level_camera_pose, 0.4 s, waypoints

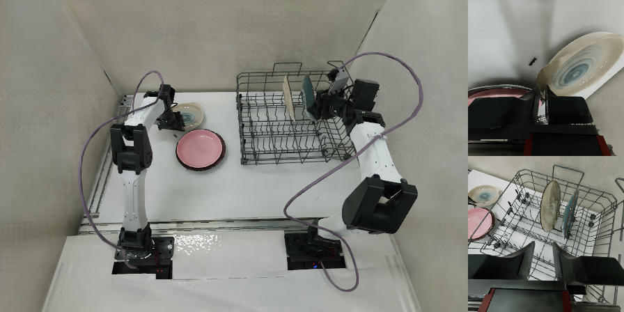R 309 591 563, -37 43 83, 91 0 40, 40. L -235 813 625, -2 98 21, -3 -21 98, 10. Camera 857, 1 86 51, 100 -1 0
R577648391463543583591500540040 L441703406498598521497479598010

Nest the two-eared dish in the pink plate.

R577648391463543583591500540041 L441692404503596527511473596000
